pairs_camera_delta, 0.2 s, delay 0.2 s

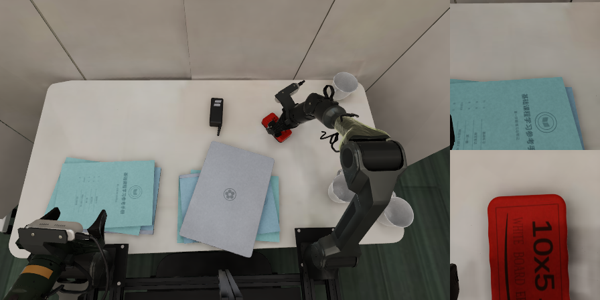R 190 -94 937, -28 11 95, 78 -55 29, 89. L -319 143 590, 4 -58 82, 100 3 -2, 100. Camera 864, 5 -38 -92

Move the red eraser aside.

R: position x=-5 y=+8 z=+35 rotation rx=+0.2 ry=-0.1 rz=-0.3 grip=-13
